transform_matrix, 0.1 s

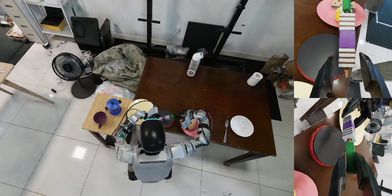R 262 -188 154, 21 82 -53, 58 33 74, 15. L 263 -86 108, -12 -91 -40, -99 6 16, 37. Camera -149 32 1163, 49 -3 -87, -6 -100 0
right matrix: -0.783 0.585 0.213 0.262 0.469 0.329 0.820 -0.188 0.409 0.742 -0.532 0.154; gripper: 0.015
left matrix: 0.118 -0.985 -0.122 0.263 -0.409 0.064 -0.910 -0.086 0.905 0.158 -0.395 0.108; gripper: 0.037

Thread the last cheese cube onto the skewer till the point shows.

right matrix: -0.782 0.585 0.216 0.262 0.471 0.326 0.820 -0.188 0.409 0.742 -0.530 0.155; gripper: 0.000
left matrix: 0.122 -0.986 -0.117 0.265 -0.407 0.057 -0.912 -0.071 0.905 0.159 -0.394 0.115; gripper: 0.038
